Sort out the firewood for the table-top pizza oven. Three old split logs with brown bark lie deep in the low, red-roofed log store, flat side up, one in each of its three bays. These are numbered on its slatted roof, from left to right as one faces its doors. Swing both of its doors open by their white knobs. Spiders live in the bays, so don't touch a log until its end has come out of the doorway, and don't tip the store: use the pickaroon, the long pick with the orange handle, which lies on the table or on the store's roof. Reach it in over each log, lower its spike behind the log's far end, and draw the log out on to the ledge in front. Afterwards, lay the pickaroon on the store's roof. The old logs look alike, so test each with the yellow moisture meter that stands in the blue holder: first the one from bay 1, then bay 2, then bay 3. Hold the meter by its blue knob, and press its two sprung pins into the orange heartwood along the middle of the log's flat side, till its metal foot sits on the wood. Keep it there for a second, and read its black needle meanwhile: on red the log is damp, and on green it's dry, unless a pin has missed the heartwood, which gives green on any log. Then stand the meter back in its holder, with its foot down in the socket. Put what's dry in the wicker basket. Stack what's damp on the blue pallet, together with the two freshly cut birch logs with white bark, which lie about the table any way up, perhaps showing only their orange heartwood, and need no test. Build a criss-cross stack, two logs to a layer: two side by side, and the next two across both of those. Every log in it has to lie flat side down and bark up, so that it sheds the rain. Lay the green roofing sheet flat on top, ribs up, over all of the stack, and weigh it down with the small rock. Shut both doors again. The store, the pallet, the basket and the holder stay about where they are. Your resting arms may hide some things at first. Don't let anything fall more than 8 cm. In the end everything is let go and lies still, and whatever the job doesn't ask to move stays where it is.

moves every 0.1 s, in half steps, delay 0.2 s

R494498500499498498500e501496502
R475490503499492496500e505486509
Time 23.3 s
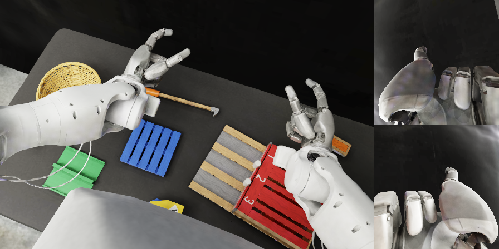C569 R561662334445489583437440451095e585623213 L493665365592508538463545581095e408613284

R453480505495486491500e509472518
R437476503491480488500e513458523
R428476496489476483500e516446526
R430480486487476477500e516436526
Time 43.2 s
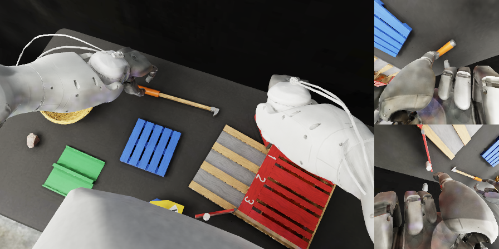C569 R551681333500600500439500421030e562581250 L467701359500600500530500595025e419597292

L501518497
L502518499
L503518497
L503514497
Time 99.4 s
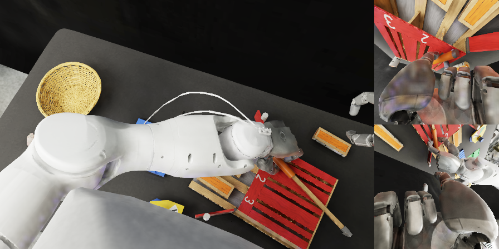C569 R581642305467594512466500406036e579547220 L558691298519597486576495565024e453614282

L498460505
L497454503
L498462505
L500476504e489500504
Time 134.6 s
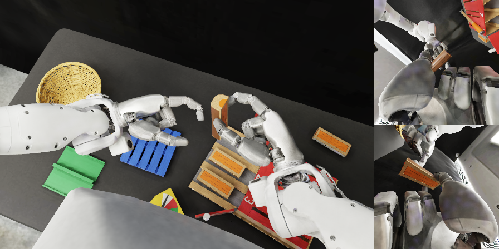C569 R516636308411517543454479414035e595590217 L500649306585508448550516585054e391601281

R497482497507502512490e502532484 L508494510489496494500
R497492499503500507490e503524486 L504498505495498498500
hold
hold
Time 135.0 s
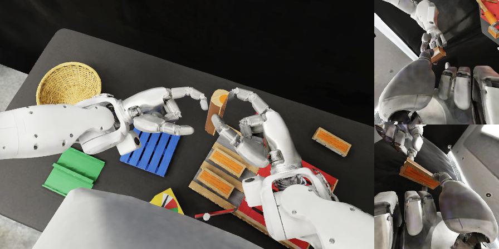C569 R514630307410503544456478413035e595595214 L502646310587495452548521585054e392606279

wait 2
L509492496501498502500
L518482495503498503500
L518480497
L520480497504498500500e495514491
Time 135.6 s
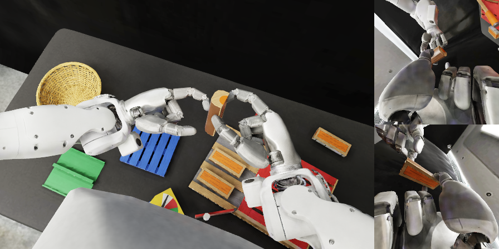C569 R514630307410503544456478413035e595596214 L504644309588497452547521586054e392606279

L521482494e496518489
L516490492
L517488494
L518486495
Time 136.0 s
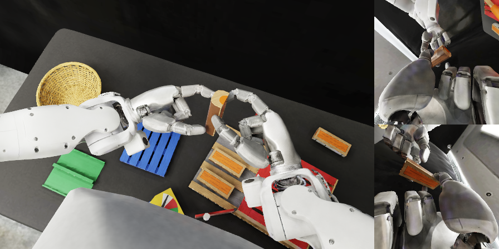C569 R514630307410503544457478413035e595596214 L508641308588498453547520586054e392607279

L509492496
Le498510494
L501500502500500500462e497510493
L500502500498500501462
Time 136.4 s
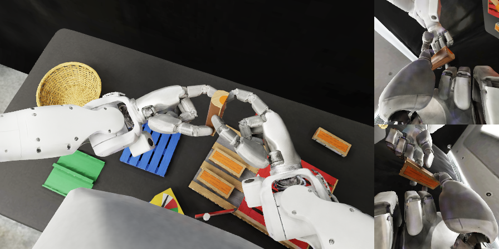C569 R514630307410503544457478413035e595596214 L511639307588498453547519586054e392608279

L500500500500500500486
L500502500500500500486
L500500500500500500486
hold
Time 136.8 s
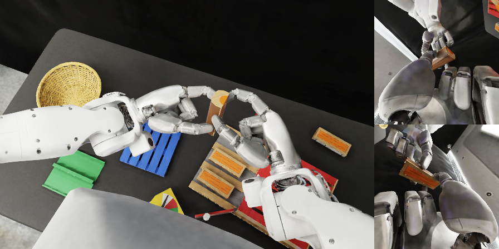C569 R514630307410503544456478413035e595596214 L511639307588498453547520586036e392609278

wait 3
R500500500499500498522
R500500500499500498522
R500500500500500500513
hold
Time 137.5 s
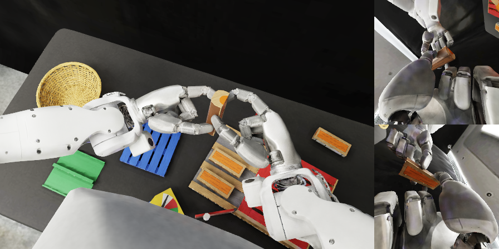C569 R514630307410503544457478413049e595596214 L511639307588498453547520586036e392609278

hold
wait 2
R517490494
R532478490
R546468487
